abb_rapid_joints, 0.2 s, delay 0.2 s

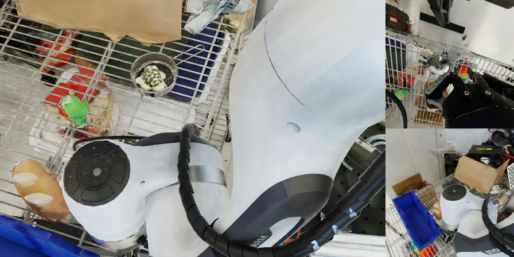R joints 24 34 2 -122 -4 156 9, 510 254 62, 0 0 -100, -34 94 0, 37. Camera 360 366 842, 16 -40 -90, -93 -37 0
MoveAbsJ [24.0,33.9,1.9,-121.5,-4.3,155.9,9.2], vmax, fine, tool0;
g_MoveTo 36.7;

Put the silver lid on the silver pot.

MoveAbsJ [21.8,34.2,1.8,-121.6,-4.1,156.1,6.7], vmax, fine, tool0;
g_MoveTo 37.0;
